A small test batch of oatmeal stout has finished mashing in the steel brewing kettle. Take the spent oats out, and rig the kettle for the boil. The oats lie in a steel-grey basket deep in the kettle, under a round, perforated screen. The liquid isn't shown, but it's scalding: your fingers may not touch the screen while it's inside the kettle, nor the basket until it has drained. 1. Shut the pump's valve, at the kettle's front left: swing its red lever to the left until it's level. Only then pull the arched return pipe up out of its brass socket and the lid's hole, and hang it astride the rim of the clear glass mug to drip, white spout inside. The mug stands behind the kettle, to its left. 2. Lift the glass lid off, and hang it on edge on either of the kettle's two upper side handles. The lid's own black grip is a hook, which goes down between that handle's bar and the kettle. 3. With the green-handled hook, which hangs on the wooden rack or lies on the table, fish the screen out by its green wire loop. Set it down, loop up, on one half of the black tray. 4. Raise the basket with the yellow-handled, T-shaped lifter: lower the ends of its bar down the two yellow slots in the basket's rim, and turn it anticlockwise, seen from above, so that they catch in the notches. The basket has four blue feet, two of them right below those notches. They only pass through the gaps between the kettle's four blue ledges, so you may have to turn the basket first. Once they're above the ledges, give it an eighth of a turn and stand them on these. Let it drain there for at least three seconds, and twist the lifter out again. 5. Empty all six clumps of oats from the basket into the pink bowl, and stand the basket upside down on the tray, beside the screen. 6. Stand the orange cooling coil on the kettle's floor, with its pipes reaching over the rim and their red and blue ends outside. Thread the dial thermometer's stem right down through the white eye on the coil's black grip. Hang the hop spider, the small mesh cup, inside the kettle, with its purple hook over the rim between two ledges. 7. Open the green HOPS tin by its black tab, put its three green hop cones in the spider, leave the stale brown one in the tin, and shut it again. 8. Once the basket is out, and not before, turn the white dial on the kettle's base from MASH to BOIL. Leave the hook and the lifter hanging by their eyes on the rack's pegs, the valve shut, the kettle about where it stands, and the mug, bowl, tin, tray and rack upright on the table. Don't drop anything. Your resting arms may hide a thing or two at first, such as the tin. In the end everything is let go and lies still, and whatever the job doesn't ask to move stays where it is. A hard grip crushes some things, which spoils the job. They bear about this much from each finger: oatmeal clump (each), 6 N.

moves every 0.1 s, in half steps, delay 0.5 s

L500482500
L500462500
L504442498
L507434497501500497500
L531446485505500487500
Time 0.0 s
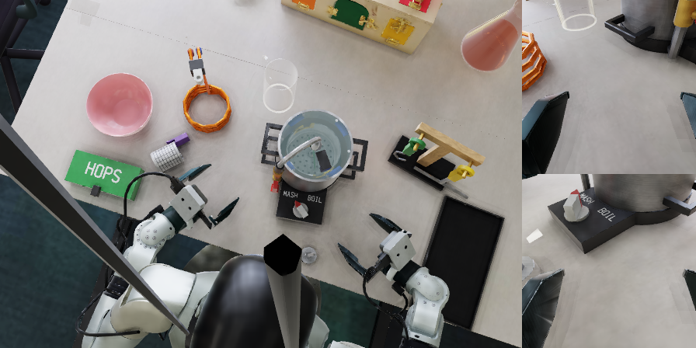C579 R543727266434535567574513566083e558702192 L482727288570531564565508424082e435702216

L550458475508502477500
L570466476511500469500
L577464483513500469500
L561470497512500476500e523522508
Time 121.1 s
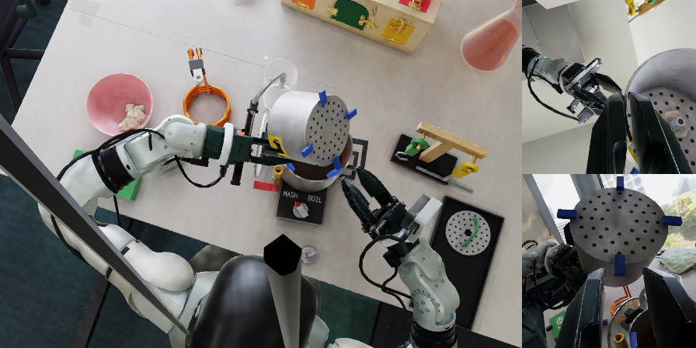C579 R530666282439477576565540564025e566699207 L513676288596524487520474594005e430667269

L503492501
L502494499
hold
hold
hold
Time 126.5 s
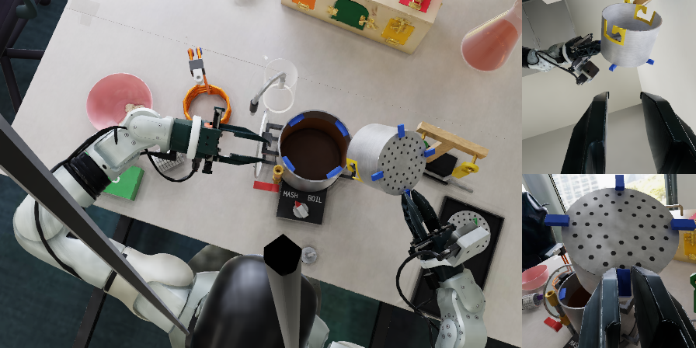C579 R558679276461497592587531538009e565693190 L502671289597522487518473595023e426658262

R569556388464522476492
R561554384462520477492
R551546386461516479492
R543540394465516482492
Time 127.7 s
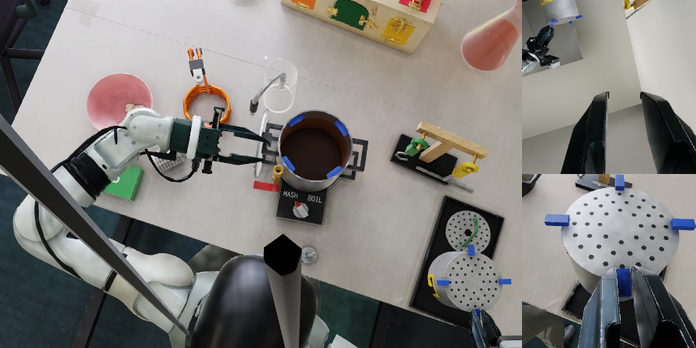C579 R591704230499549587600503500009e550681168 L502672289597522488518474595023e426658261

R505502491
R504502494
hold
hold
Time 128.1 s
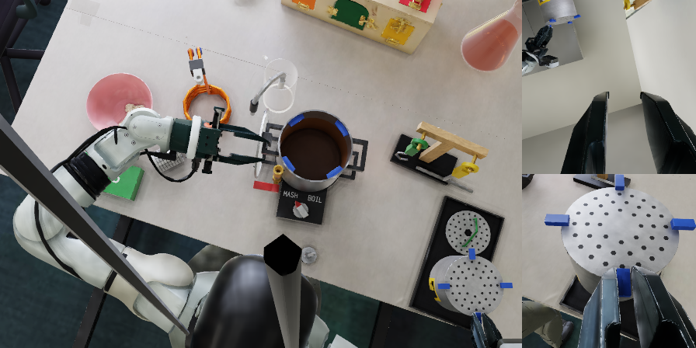C579 R591705229499550587600501500009e550680168 L502672289597522488518474595023e426658261

hold
hold
R500518500
R502532499499500498492
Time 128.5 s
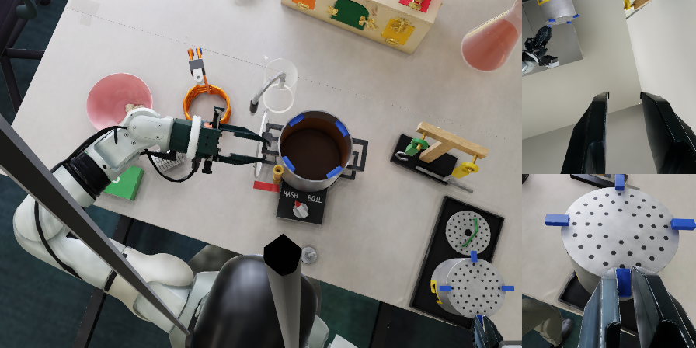C579 R592705228501551586600501498009e550680168 L502672289597522488518474595023e426658261

R503538501
R500536500501502497492
R498530501
R498524501
R499516503
R499516503
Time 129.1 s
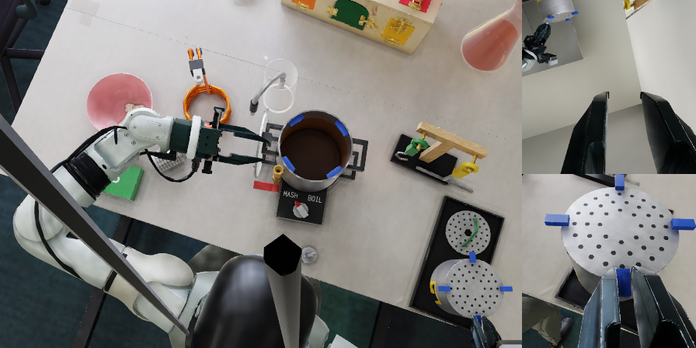C579 R592708228501552585600501498009e550681168 L502672289597522488518474595023e426658261

R497518503
R497518503
R497516503
R499510503
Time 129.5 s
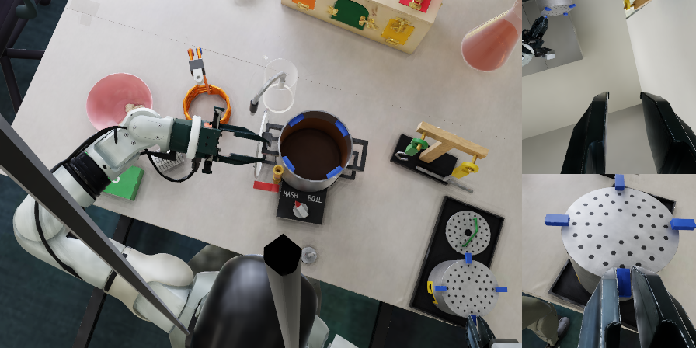C579 R593713228502552585600500497009e549684169 L502672289597522488518474595023e426658261

R499506503
R497502503502498499514
R495502504502498499514
R495502504501498502511
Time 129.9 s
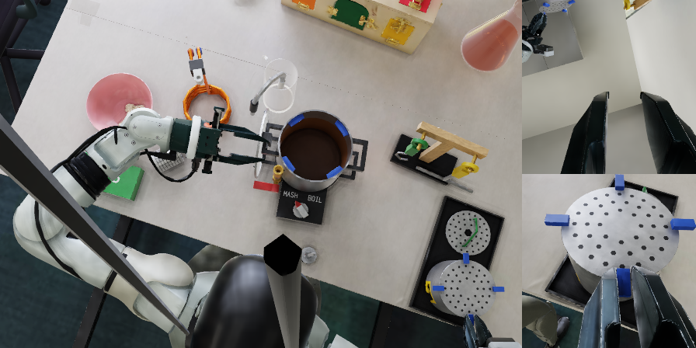C579 R593715228502552585600500497009e549685169 L502672289597522488518474595023e426658261

R496504502
R496502502
hold
hold
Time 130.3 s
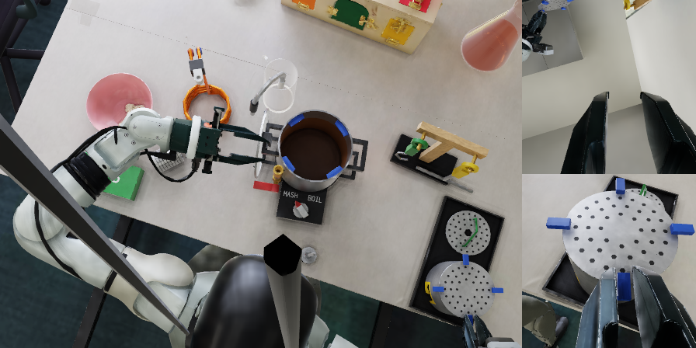C579 R593716228503552586600499497020e549685170 L502672289597522488518474595023e426658261

hold
hold
hold
hold
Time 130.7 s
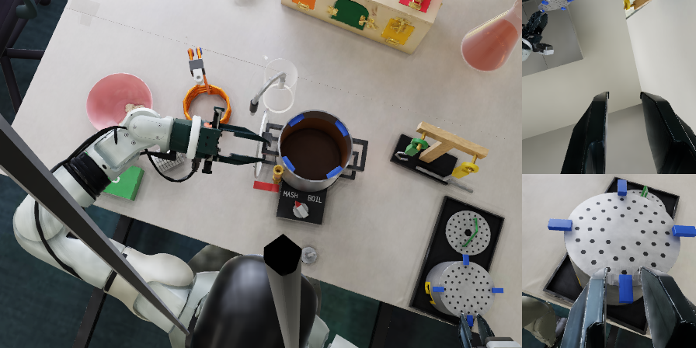C579 R593716228502551586600500498021e549686170 L502672289597522488518474595023e426658261

R498492486 L502504514496490502521
R499482470 L505508528492478501521
R502476462 L506516556481458501511
R504472462 L505520569475444502500
R505482474 L500526578471438503500
R503490486 L494528576471436503500
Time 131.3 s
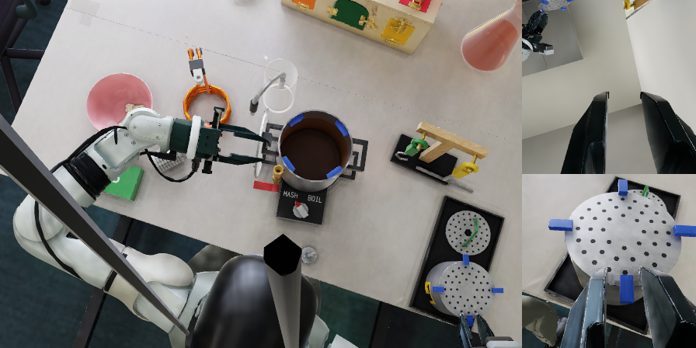C579 R592716228501552586600500498021e549685170 L502672289597522488518474595027e426658261

R502496495 L488528572471436503500
R503496497 L483528570473436502500
R503498497 L475528564474438504500
R503498497 L469528562474438504500
